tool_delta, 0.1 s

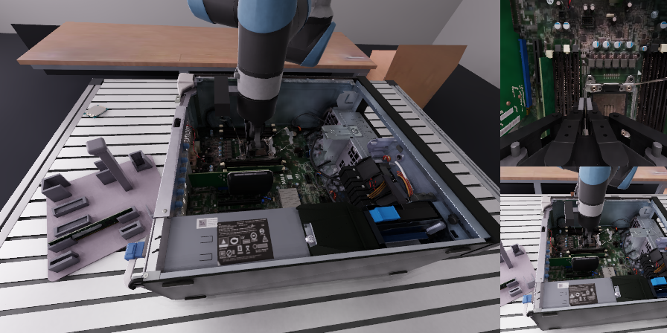R 29 350 338, 0 100 0, -11 0 99, 1. Camera 414, 6 78 63, 100 -7 0

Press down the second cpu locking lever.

R500500514500500500499
